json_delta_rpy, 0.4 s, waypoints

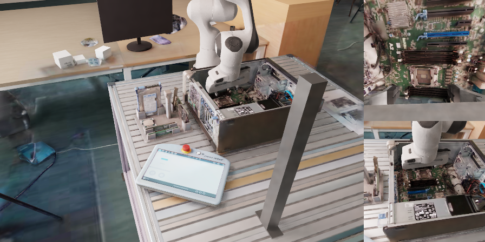R 324 179 106, -31 -9 -95, 62 -77 -13, 78. Camera 1487 402 812, -74 -28 -60, -36 93 0

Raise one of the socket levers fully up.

{"arm": {"position": {"x": 1.8, "y": 3.5, "z": -13.7}, "rotation": {"roll": -0.1, "pitch": -0.1, "yaw": 0.8}}}
